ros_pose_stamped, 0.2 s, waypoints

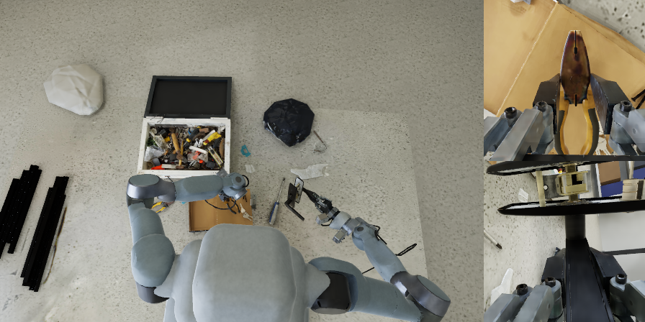R 345 -288 223, 66 70 -27, 31 8 95, 22. L 327 92 81, -1 15 -99, 65 -75 -11, 26. Camera 60 12 1502, 31 1 -95, 6 -100 1
right_pose: {position: {x: 0.3449, y: -0.2876, z: 0.2233}, orientation: {x: 0.356, y: 0.713, z: 0.578, w: 0.172}}
right_gripper: {position: 0.0218}
left_pose: {position: {x: 0.3272, y: 0.0918, z: 0.0806}, orientation: {x: -0.936, y: -0.345, z: -0.023, w: 0.070}}
left_gripper: {position: 0.0261}

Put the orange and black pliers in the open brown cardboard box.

right_pose: {position: {x: 0.3448, y: -0.2876, z: 0.2231}, orientation: {x: 0.357, y: 0.713, z: 0.579, w: 0.172}}
right_gripper: {position: 0.0000}
left_pose: {position: {x: 0.3133, y: 0.1152, z: 0.0831}, orientation: {x: -0.946, y: -0.321, z: -0.029, w: 0.040}}
left_gripper: {position: 0.0000}
